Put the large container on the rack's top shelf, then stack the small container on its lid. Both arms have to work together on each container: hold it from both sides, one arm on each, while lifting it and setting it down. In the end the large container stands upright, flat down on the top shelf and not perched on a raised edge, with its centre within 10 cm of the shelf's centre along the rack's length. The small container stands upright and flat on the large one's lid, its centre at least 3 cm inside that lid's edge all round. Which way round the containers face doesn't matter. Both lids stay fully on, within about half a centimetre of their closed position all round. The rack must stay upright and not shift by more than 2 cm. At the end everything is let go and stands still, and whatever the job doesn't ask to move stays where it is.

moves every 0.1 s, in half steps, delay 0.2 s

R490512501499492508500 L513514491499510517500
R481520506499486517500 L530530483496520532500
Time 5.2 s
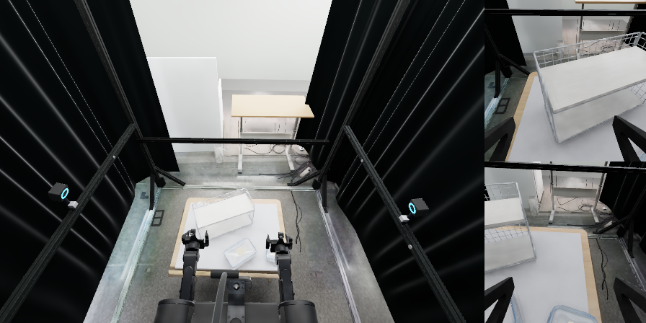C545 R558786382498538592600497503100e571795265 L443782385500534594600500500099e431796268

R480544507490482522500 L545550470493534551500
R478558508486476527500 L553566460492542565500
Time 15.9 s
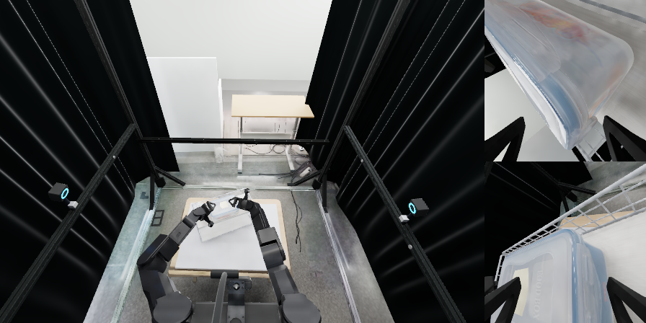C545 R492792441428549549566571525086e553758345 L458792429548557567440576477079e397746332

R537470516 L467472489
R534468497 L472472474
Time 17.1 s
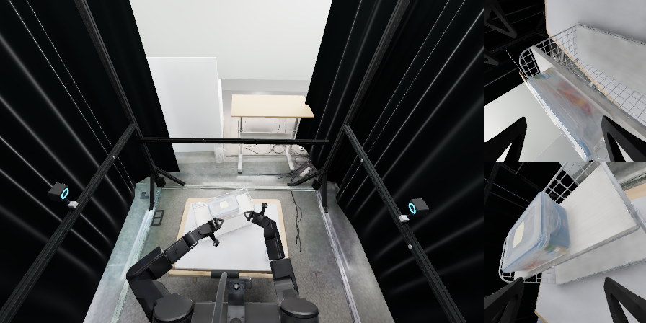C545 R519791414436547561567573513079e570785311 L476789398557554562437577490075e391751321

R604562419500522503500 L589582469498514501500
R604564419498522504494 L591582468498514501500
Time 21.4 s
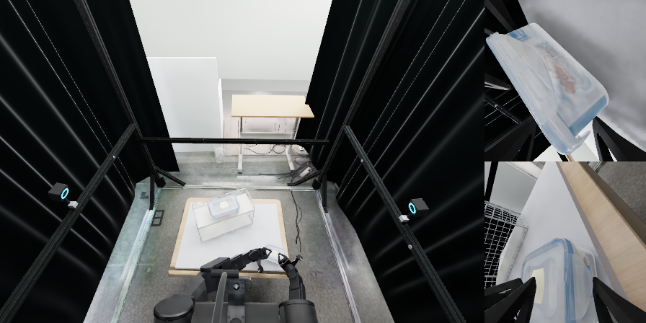C545 R573845373471545585558578478053e578793262 L553847380579548538442579520055e466774330

R485492513503496500485 L498498507500498500485
R479494513501496502485 L498500504500498500485
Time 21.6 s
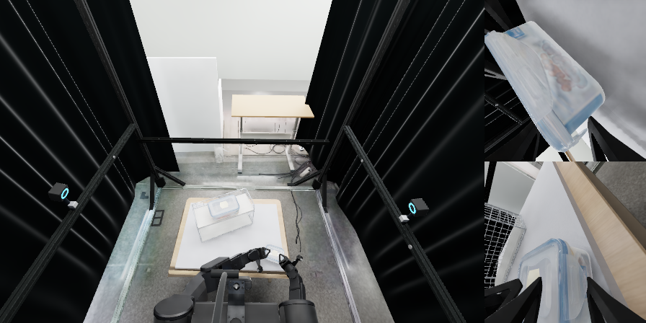C545 R573846373472545585558578477043e578793262 L552847381579548538442579521046e466774330

R478494514501496502485 L498500501500500500485
R478492514501496502492 L498500501498500501492
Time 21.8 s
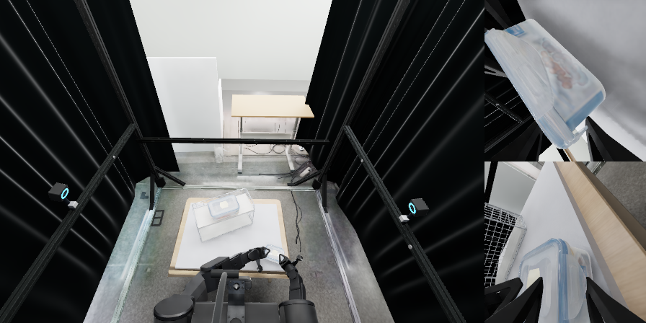C545 R573846373472545585558578477042e578793262 L552847381579547538442579521043e466774331

R478492514501496502492 L498500501498498501492
R479492513501496502492 L501498502500500500492
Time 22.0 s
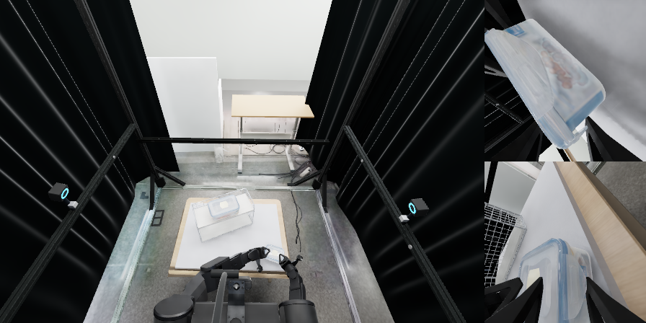C545 R573846373472545585558578477042e578793262 L552847381579547538442579521042e466774331

R483492511
R483492511
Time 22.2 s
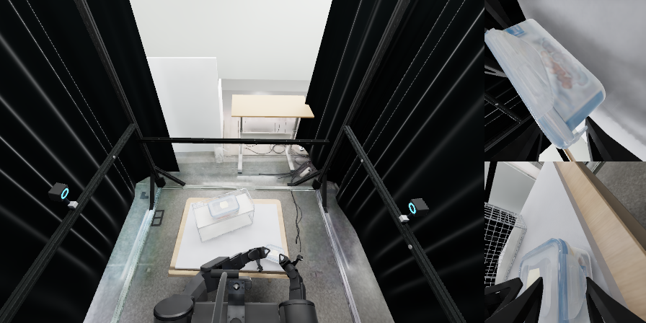C545 R573846373472545585558578477042e578793262 L552847382579548539442579521042e466774331

R482494510
R484494509
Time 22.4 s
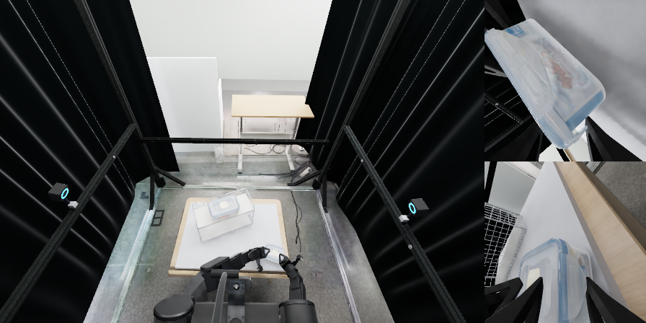C545 R573846373472545584558578477042e578793262 L552847382579548539442579521042e466774331

R487496506
R488496505
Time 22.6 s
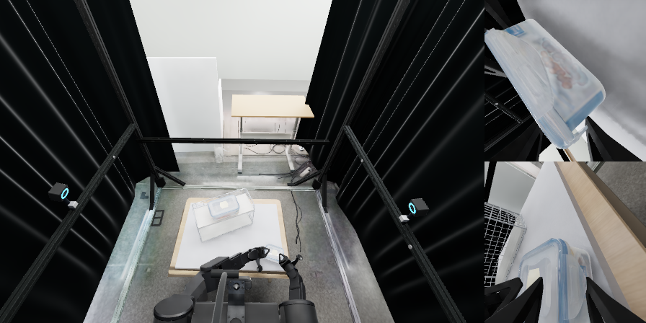C545 R573846374472546584558578477042e578793262 L552847382579548539442579521042e465773331

R490496506 L503500497
R490496503 L503500497
R490496503 L505500496
R491496502 L505500496
R491496502 L505500496
R491496502 L505500496
R491496502 L505500496
R491496502 L505500496
R491496502 L505500496
R491496502 L506500495
R493496504 L506500495
R491496502 L506500495
R496482501501498502504 L503484497500500500504
R497470500 L500468500
R487438506504494502500 L493434504500498497500
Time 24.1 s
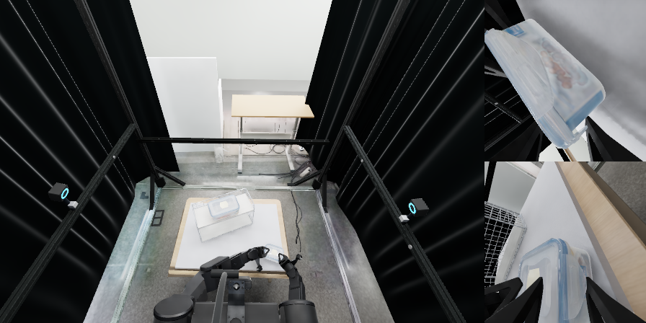C545 R573846374471546584558578477042e578794263 L551847382578548539441578521043e464773331

R481412511506494500500 L488408508502496493500
R461390528510490499500 L469388519505492490500
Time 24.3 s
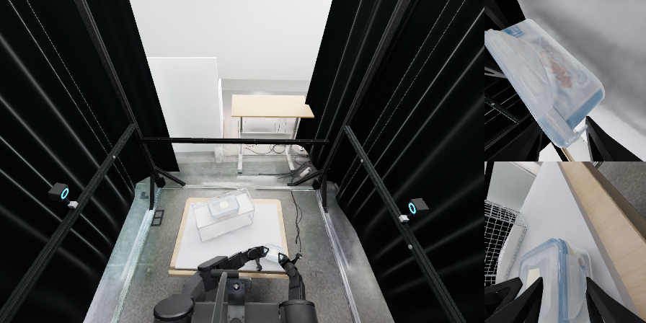C545 R571844374470548583559578477042e578794263 L550845382577551540439577519043e460774331

R444382542510486499500 L453384525503490492500
R432378550510484499500 L439382531503486492500
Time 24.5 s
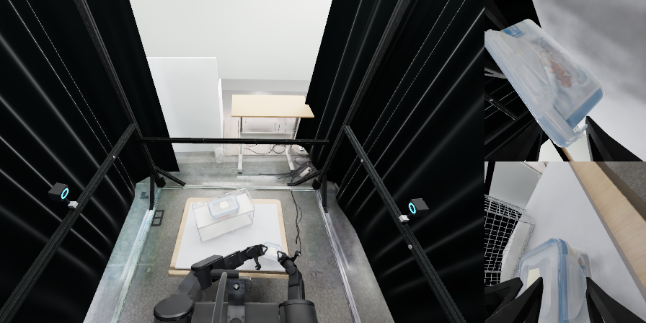C545 R568837376467548581559578478042e577794262 L546838383575551541439577517043e451774332

R430374557511484501500 L438378535506486492500
R430376554511482501500 L441378532505486493500
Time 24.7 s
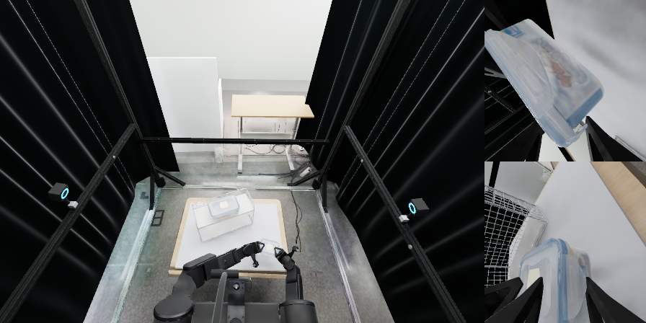C545 R562829379463549579560578480041e576794264 L540830385573551545438577513043e442773332

R431380551510482499500 L439384531503486495500
R429382550510484499500 L439384531506486495500
